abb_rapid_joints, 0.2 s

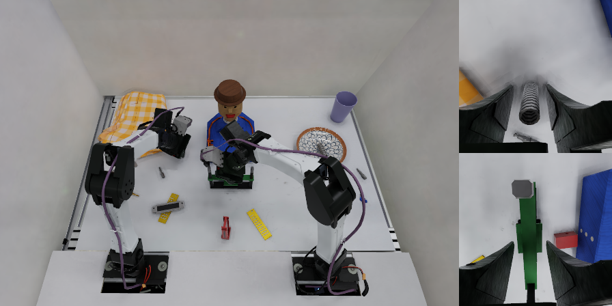R joints 42 110 86 -44 -20 -45, 295 4 82, 2 50 -87, 100 -1 2, 46. L joints -9 114 75 -21 10 17, 437 219 18, 44 -24 -86, -48 -88 0, 49. Camera -139 -17 935, 53 2 -85, 1 -100 -2
T_ROB_R: MoveAbsJ [41.6,110.0,85.9,-44.0,-20.3,-44.6], vmax, fine, tool0;
T_ROB_R: g_MoveTo 46.4;
T_ROB_L: MoveAbsJ [-9.0,114.4,74.7,-21.1,10.2,17.5], vmax, fine, tool0;
T_ROB_L: g_MoveTo 48.7;

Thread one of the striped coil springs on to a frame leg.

T_ROB_R: g_MoveTo 47.4;
T_ROB_L: MoveAbsJ [-9.1,114.2,73.9,-20.4,10.1,17.4], vmax, fine, tool0;
T_ROB_L: g_MoveTo 5.4;
